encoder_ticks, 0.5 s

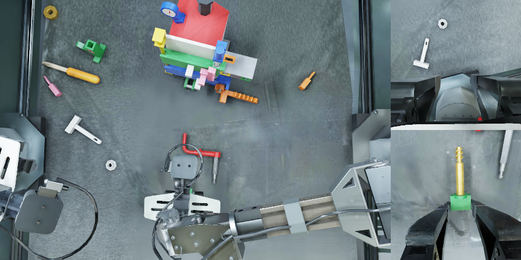R joints 15 40 -20 -9 75 111, -97 27 43, 16 -3 -99, -6 -100 2, 25. L joints -17 -32 34 1 88 -1, -43 294 220, 0 -1 -100, -96 28 0, 37. Camera 2 -2 719, 8 1 -100, -1 -100 -1
2222,2499,1815,1951,2904,3311,25,1855,1682,2432,2057,3051,2042,37

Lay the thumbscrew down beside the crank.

2224,2553,1776,1944,2874,3287,0,1855,1682,2432,2057,3051,2042,38
